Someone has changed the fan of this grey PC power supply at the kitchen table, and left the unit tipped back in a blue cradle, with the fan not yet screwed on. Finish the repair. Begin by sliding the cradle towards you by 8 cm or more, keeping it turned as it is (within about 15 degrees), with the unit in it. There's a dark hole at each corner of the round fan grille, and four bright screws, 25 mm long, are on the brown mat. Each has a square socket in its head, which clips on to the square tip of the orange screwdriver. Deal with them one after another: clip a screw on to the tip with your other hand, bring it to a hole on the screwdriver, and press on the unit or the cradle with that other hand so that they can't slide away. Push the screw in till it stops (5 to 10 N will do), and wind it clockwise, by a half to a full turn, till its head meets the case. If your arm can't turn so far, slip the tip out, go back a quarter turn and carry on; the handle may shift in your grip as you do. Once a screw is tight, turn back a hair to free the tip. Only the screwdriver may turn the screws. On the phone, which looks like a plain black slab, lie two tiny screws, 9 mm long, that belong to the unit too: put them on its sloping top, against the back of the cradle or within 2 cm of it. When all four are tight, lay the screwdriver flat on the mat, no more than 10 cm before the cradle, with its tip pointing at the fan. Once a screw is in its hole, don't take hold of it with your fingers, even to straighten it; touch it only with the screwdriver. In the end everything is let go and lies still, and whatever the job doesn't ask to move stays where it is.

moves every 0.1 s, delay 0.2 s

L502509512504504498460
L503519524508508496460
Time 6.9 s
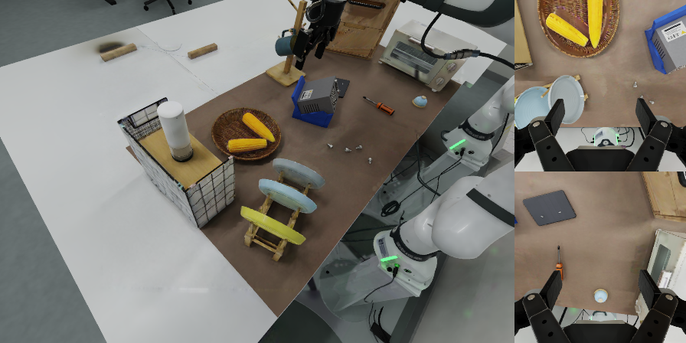C556 R667597535491600502561504579088e763553459 L546596400495600502570502571088e637553322

L504525531510511495460
L504531535511513495474
L505532537512514495489
L505530536512513495500
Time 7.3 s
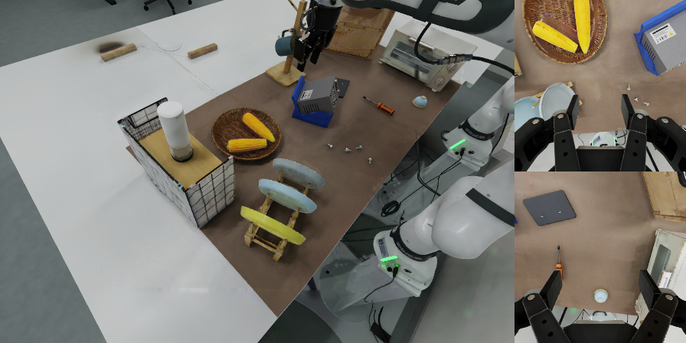C556 R667597535491600502561504579088e763553459 L547601407500600510576493565045e636553323

L506529537512513495500
L506529538513514494500
L506527537512513495500
L506528538513514495500
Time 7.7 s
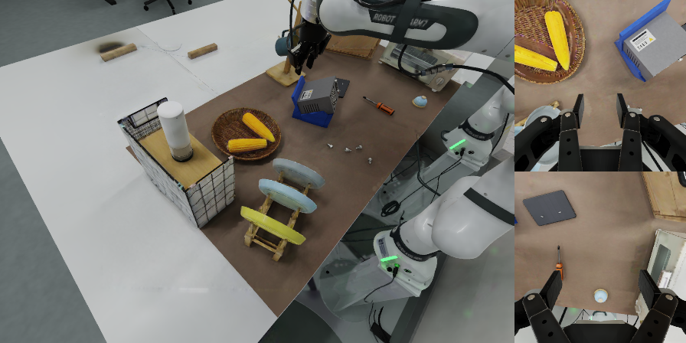C556 R667597535491600502561504579088e763553459 L549611418508597521582481554044e633554325

L506528539513514495500
L506527537513513495500
L505528537513513495500
L504528538513513495500
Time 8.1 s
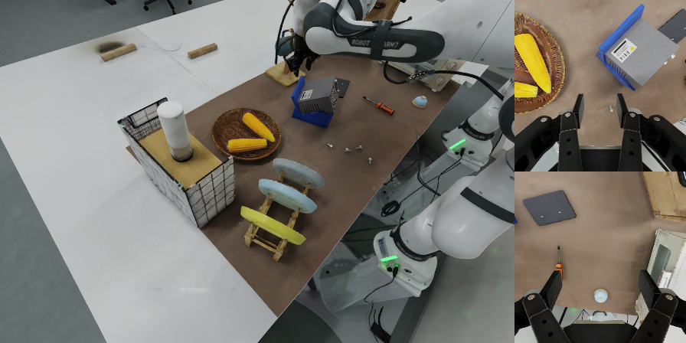C556 R667597535491600502561504579088e763553459 L551619429518593531587470539044e629556329

L504527537512513495500
L503527538513513495500
L502526540514514495500
L500523540513513495500
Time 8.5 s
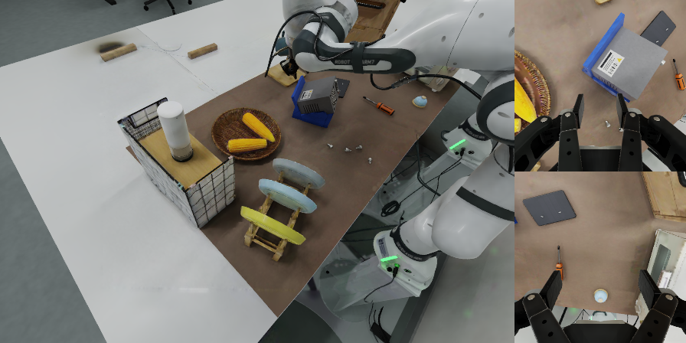C556 R667597535491600502561504579088e763553459 L553629439528588539589461524044e624559334

L499524541513513495500
L498524543514513495500
L498523542514513495500
L498524543514513495500
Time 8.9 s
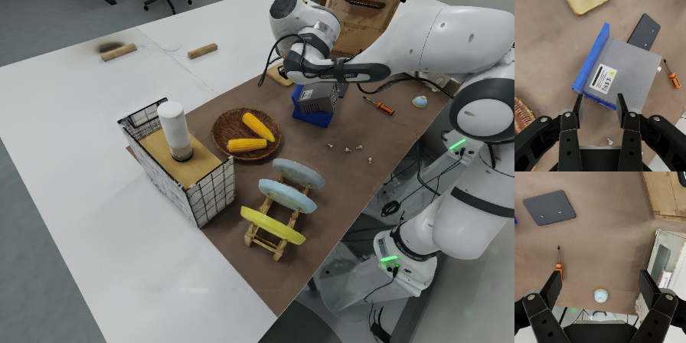C556 R667597535491600502561504579088e763553459 L556637449538581545589454508044e618564339

L498523542514513494500
L499520540513513494500
L498513530510510495500
L498509526509509496500
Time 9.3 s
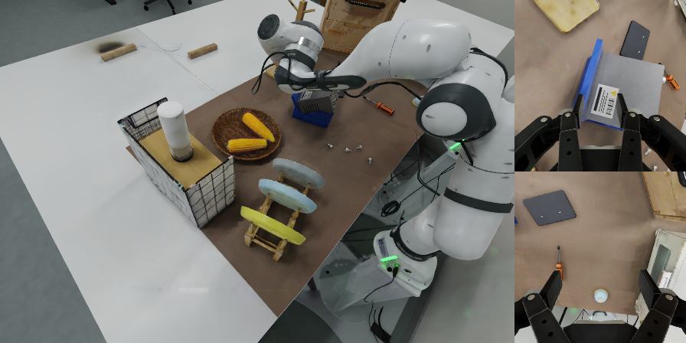C556 R667597535491600502561504579088e763553459 L557647461548573549586450491044e609573346

L499505522508509496500
L500503520508508496500
L500503518507507496500
L499503516506506496500
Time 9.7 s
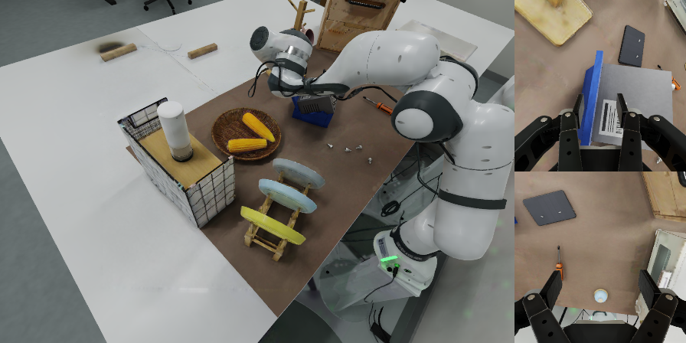C556 R667597535491600502561504579088e763553459 L557651466553569550584449483044e605579349

L499502514505506497500
L499501512505506497500
L500500512505505497500
L500500511505505497500
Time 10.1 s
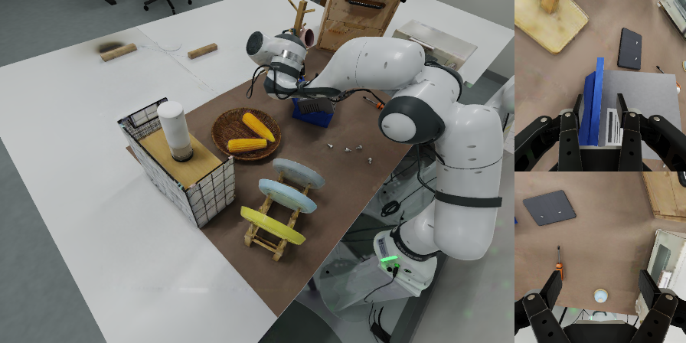C556 R667597535491600502561504579088e763553459 L557654470556566550582448477044e602584352

L500499510505504497500
L499497507504504497500
L499496505503503498500
L499495503502502498500
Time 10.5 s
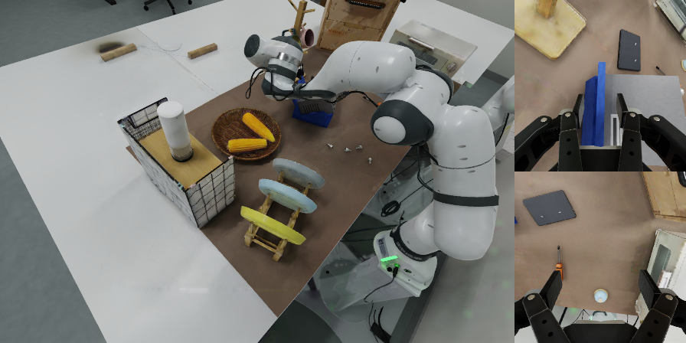C556 R667597535491600502561504579088e763553459 L558655472558564551581447474044e600587353

L500494502502502498500
L500494502502502498500
L500494502502502498500
L500496501
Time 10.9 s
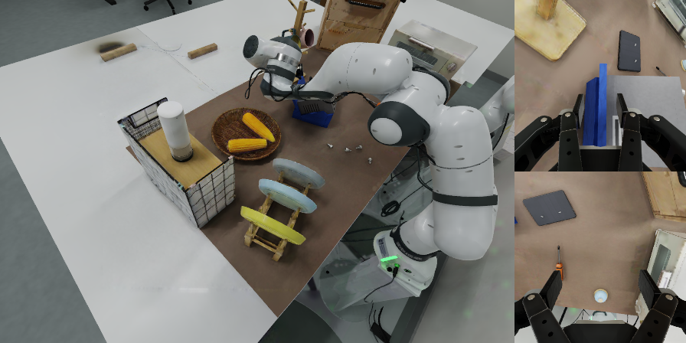C556 R667597535491600502561504579088e763553459 L557655473559563551580447473044e599588354

L499498501
hold
hold
hold
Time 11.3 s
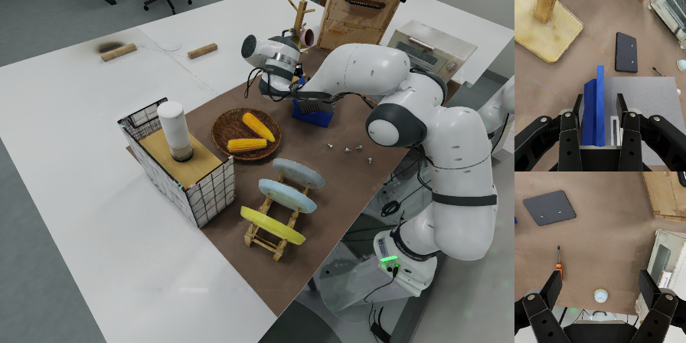C556 R667597535491600502561504579088e763553459 L557654473560562551579446471044e598589354

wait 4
L506509498
L511517496
L516526494
L519531493
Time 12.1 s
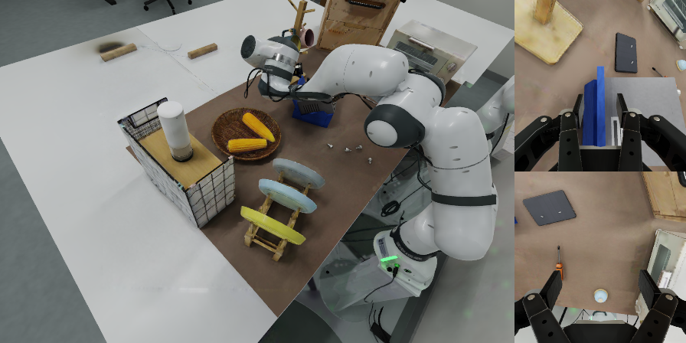C556 R667597535491600502561504579088e763553459 L558655473561561551579446470044e598590354

L516526494
L513519494
L508509494499498503500
L505503494499498503500
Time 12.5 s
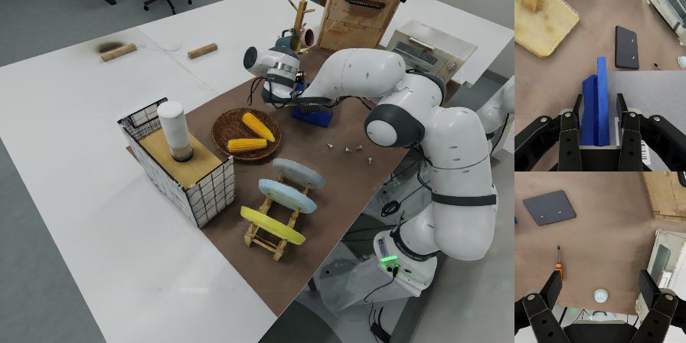C556 R667597535491600502561504579088e763553459 L562663472563560550577445469044e598589354

L504500495499498503460
L503500495499498503460
L503501495499498503460
L503502495499498503474
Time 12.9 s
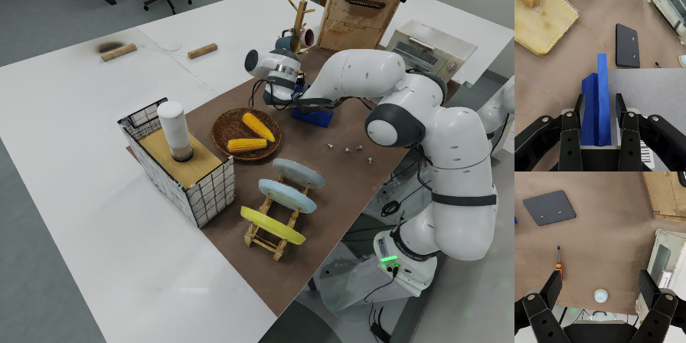C556 R667597535491600502561504579088e763553459 L562663472562560550578445469027e599589354

L501504495498497503487e508487496
L501504495498497503487
L501504495498497502487
L501504495499498502490
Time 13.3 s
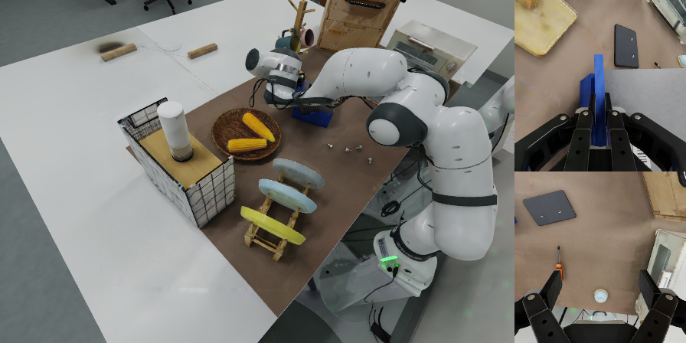C556 R667597535491600502561504579088e763553459 L563662472562560550578446469013e599588354

L501504495499498502490
L501504495
L501503495
L505495495
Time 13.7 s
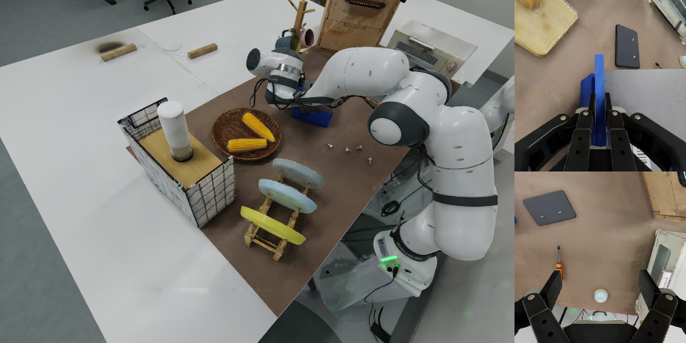C556 R667597535491600502561504579088e763553459 L563662472561561551579446470013e600587353

L509486496
L518486493
L528487491
L537488490
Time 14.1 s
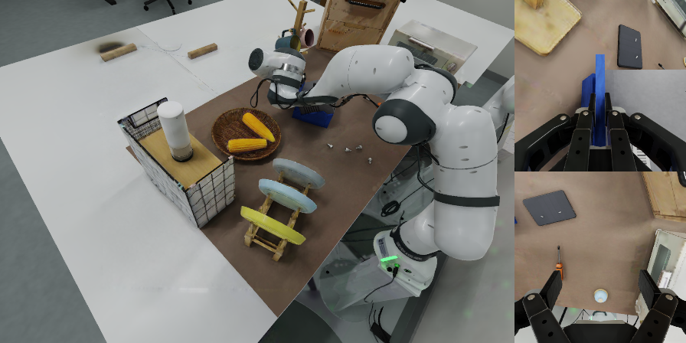C556 R667597535491600502561504579088e763553459 L563662471558562552581448472013e602584352

L546489489499502497490
L551490489499502497490
L553489489500502497490
L553488489500502497490
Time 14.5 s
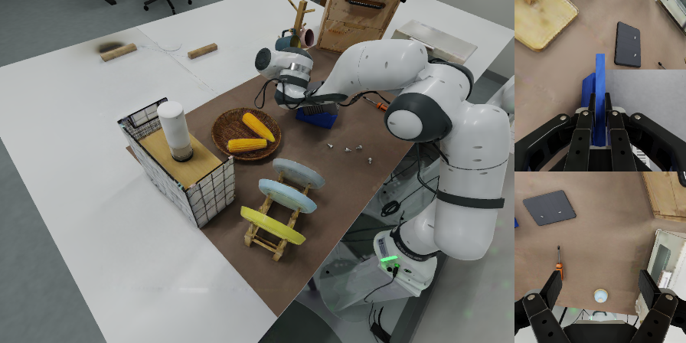C556 R667597535491600502561504579088e763553459 L570662468556564552582449474013e607577349

L553488489500502496490
L553488489500502496490
L552488490501502496490
L552488491501502497490
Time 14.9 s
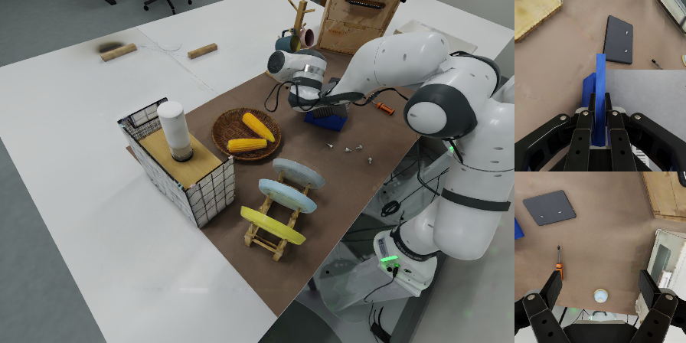C556 R667597535491600502561504579088e763553459 L578662465556564552582449475013e612571347

L552488491501503497490
L552488492501503497490
L552487492501503497490
L552487493501502497490
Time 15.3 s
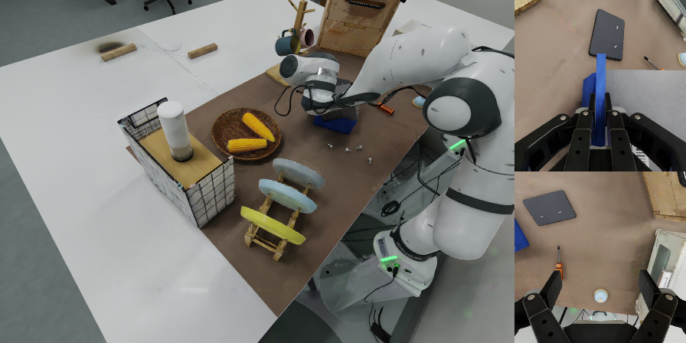C556 R667597535491600502561504579088e763553459 L588662462556564553582449475013e618566343

L552487493501502497490
L550487493501503497490
L548486494501503497490
L538486498501503496490
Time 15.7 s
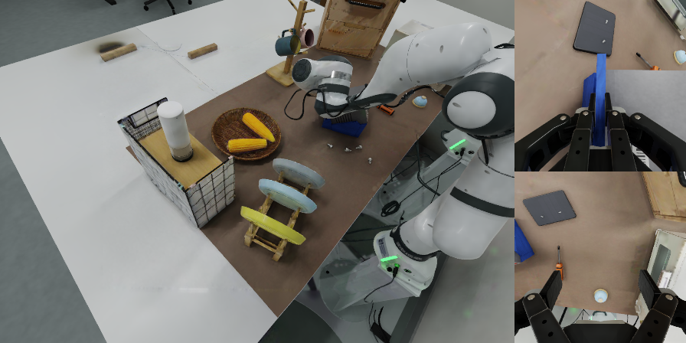C556 R667597535491600502561504579088e763553459 L598662458555564553583449476013e624562340

L525490500501502496490
L514492503501501497490
L508494505502501497490
L506496506502501497490
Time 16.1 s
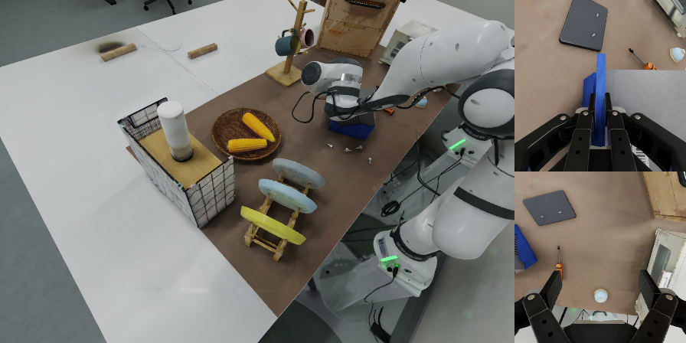C556 R667597535491600502561504579088e763553459 L602662456555564553583449477013e627560338

L503498505501501497490
L501499505501500497490
L499501505
L496503504
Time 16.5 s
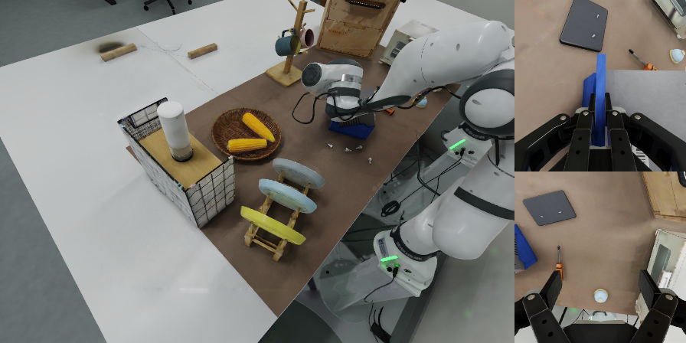C556 R667597535491600502561504579088e763553459 L602662456555564554582448477013e627560338

L497503504
L497503504
L497503504
L497503504
L497503504
L497503504
L497503504
L496503504
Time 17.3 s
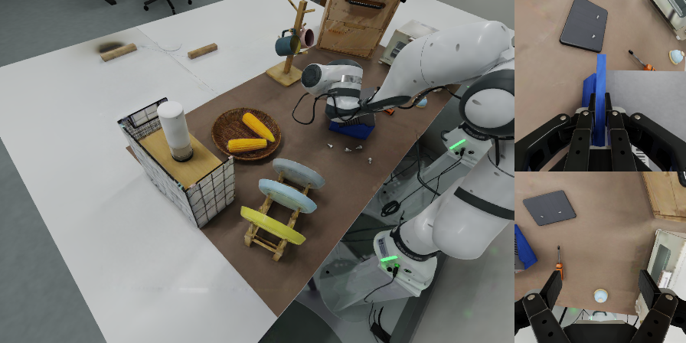C556 R667597535491600502561504579088e763553459 L602662456555563555582448477013e627560338

L496503504
L496503504
L496503504
L496503504
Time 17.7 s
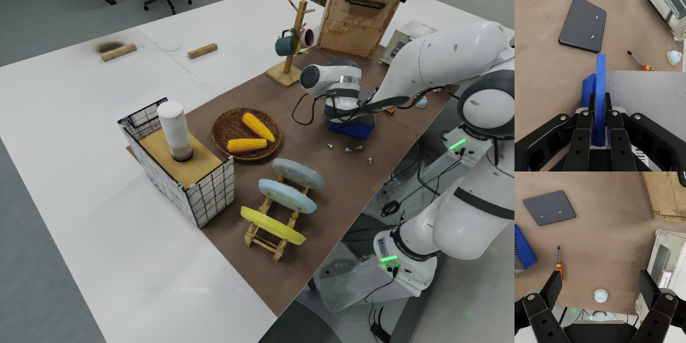C556 R667597535491600502561504579088e763553459 L602662456556562555581447477013e626560338

L496503504
L493500502501498501490
L489496500501496501490
L485493498501494501490
L481490496502492502490
L479487494502491503490
L478484493502491505490
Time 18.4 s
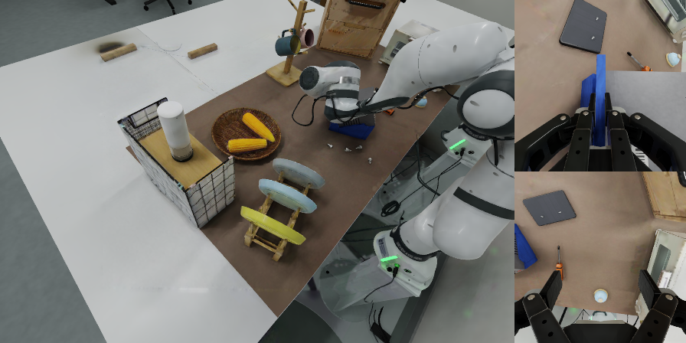C556 R667597535491600502561504579088e763553459 L601662456556561556581445478013e626560337

L482484494502493505490
L486484497502495505490
L490484499502496505490
L492484501502497504490
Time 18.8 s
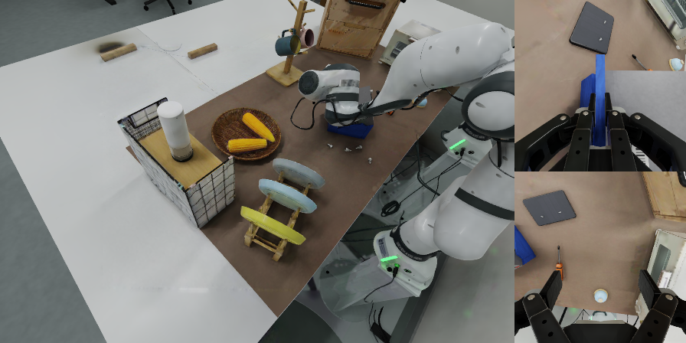C556 R667597535491600502561504579088e763553459 L598662454553561560582446483013e626559336

L496487501501498504490
L500489501501499503490
L503492501
L505493502500500502490
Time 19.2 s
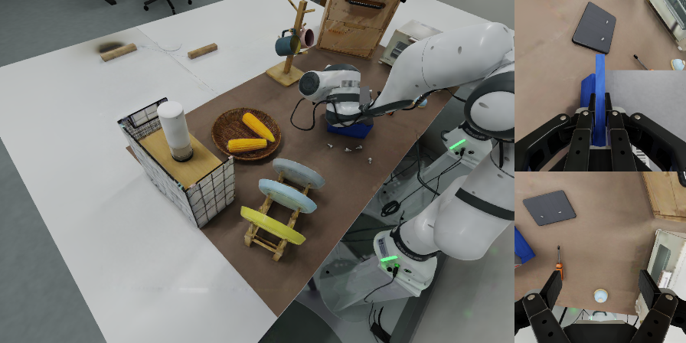C556 R667597535491600502561504579088e763553459 L597662453551561560583446484013e627559335

L508495502
L510497501500501501490
L512499501
L513499501499502500490
L513499501
L513499501
L513499501
L513499501
L513499501
L513500501
L513499501
L512499501
L510499500
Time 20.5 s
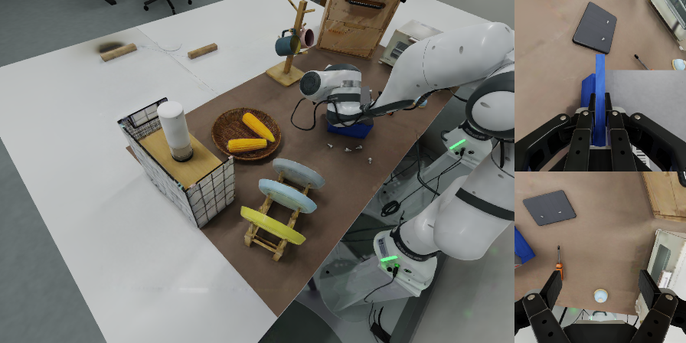C556 R667597535491600502561504579088e763553459 L598662454551562560583447484013e627559335

L509499499
L508499499
L506499499
L505499498
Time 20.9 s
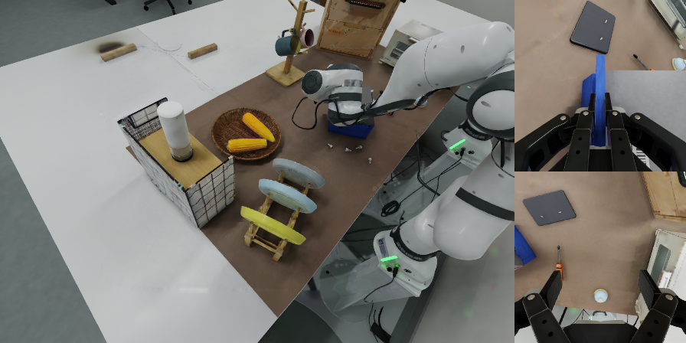C556 R667597535491600502561504579088e763553459 L599662454551562559583447483013e628559335

L504499498
L503499498
L503499498
L503499498
L503499498
L503499498
L503499499
L502499499
L502499499
L502499499
L502499499
L502499499
R499501498502496507461 L501499499500500500531
R498503497503493513461 L500499500500500500531
R499504494505489519463 L500499500500500500531
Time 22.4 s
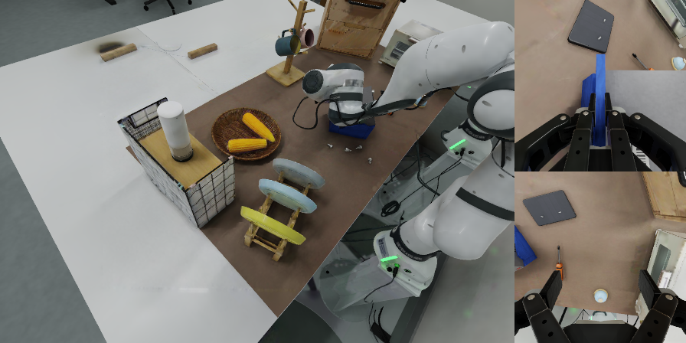C556 R666597535490599502561504579086e764552458 L600662454552562559583447483013e628558335

R504504491505488521479 L495498500500499501520
R508504489505488521494 L481483503500498501508
R510504488505488521500 L471470505500497501500
R510504489504490517500 L469466506500497501500
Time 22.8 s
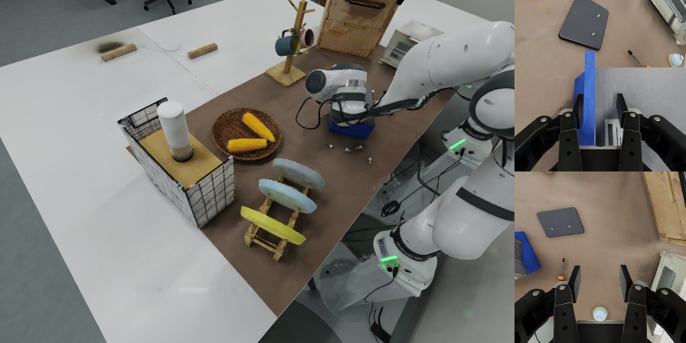C556 R663598535471596505551511585049e771551453 L604663453553562558583447481044e630558335

R509505489505490518500 L479460511497495501484
R506505490506489519500 L490458514494493502484
R506504491505491515500 L494467513495493501486
R506504491504492514500 L507471516493492502500
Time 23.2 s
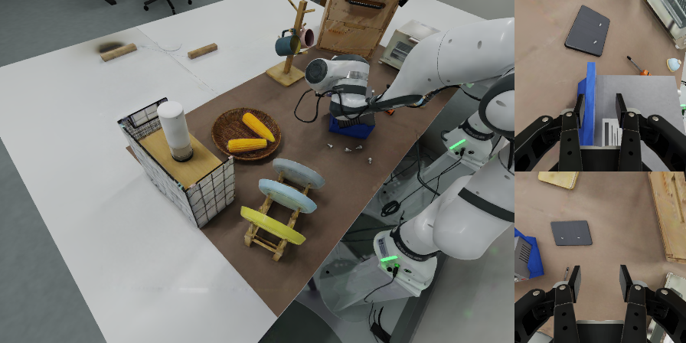C556 R663599534454589505540515590048e779549447 L600653454550565557584448485028e632556333

R504502491504492514500 L515476517491489504500
R502502491504491516500 L520479519489488505500
R502502491505490516500 L526482520489487506500
R502502491505490516500 L529485518488486506500
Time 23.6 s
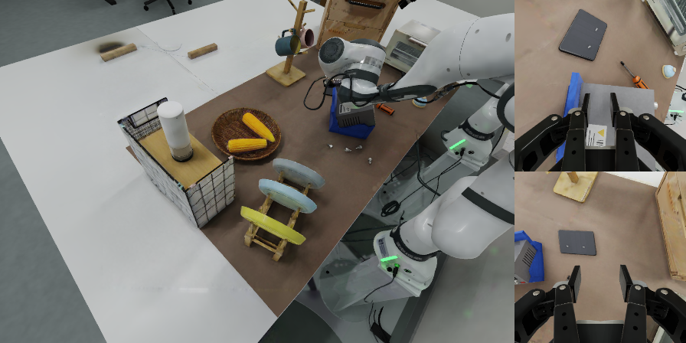C556 R663600532442581505531517593048e784549444 L607645458546571554585448496028e638554330

R502502491505491516500 L528488517488485506500
R502501491505491516500 L529493517488485505500
R502501491505491516500 L529496518489485505500
R502501492505491516500 L530498519489485505500
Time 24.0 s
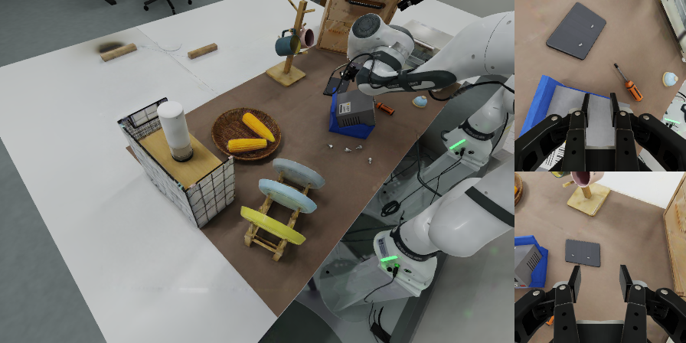C556 R663602531430572502520517596048e788550443 L620641462536580548588454512028e644553328

R502500493504493512500 L517498516493488504500
R502500493505493513500 L517500518493488504500
R500499493505493514500 L519501520492487504500
R500499493505492515500 L522502523491487504500
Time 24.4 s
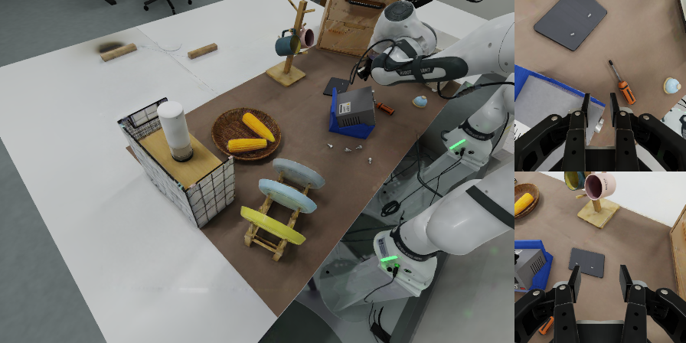C556 R663602530422562499511516598048e792550443 L632642464527587541588460526028e648553328

R501501493506492516500 L528506528491486503500
R501501493506491517500 L529512531490486503500
R501500493506492516500 L524516532491487502500
R501500492505491516500 L522523532490487501500
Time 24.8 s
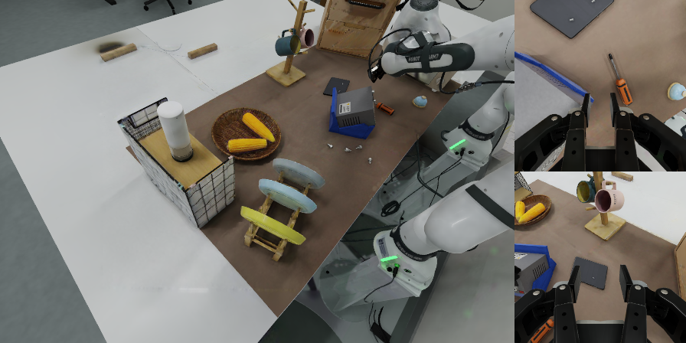C556 R662603529413549494500512599048e794550445 L644645465515594531586472543028e649554331

R501499491505490517500 L520529531489487501500
R501498491505490517500 L517531530488487500500
R500499492505491517500 L516535530488487500500
R499499493505491516500 L514538530488487501500
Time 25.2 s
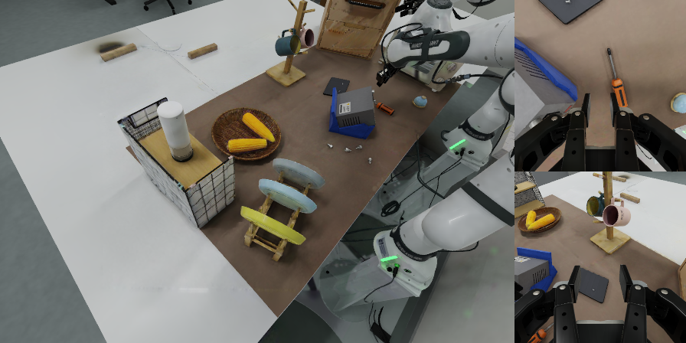C556 R662604527408537489492508599048e795550446 L652652468508597523582481554028e647556338

R498500494505491515500 L512539529489488501500
R497501496504493512500 L507530527492490500500
R497501498503496508500 L505527526493491500500
R497500499502498505500 L501523525494492500500
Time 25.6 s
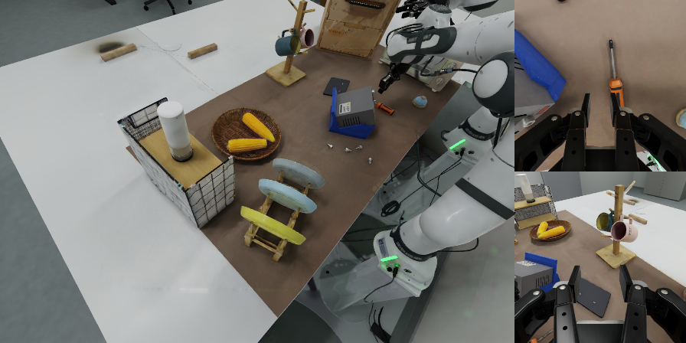C556 R663604526404524483483503599048e795551448 L659663470504599512576490564028e646561348

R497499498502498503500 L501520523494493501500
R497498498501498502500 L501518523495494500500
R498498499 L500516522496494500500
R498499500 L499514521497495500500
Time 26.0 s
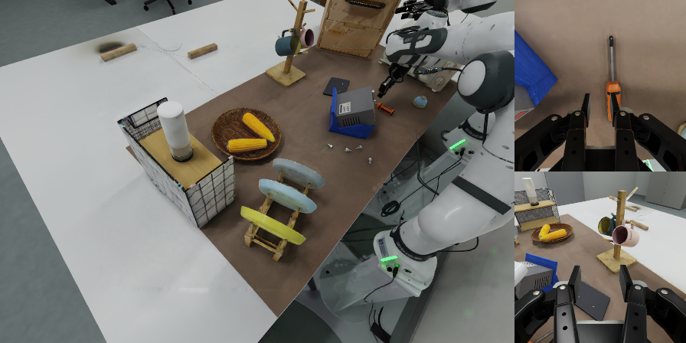C556 R662604525404522482482501598048e795550449 L662670472501600505572496570028e645565355

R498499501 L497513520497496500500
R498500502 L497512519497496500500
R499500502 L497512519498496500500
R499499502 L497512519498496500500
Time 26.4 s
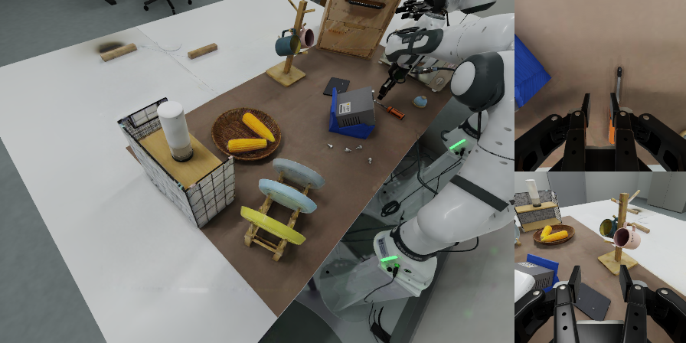C556 R662604525404521481481500598048e795550450 L663672472500600502570498572028e646568358

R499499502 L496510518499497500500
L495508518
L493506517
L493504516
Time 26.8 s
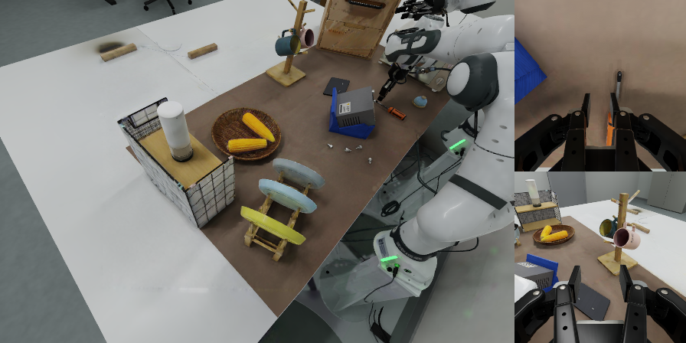C556 R662604525404521481481500598048e794550450 L664674473500600500569500573028e646569360

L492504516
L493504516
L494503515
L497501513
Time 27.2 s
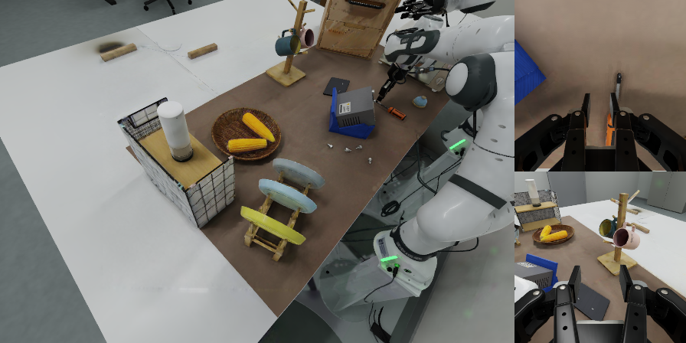C556 R662604525404521481481500598048e794550450 L663675474500600500568501573028e646570361

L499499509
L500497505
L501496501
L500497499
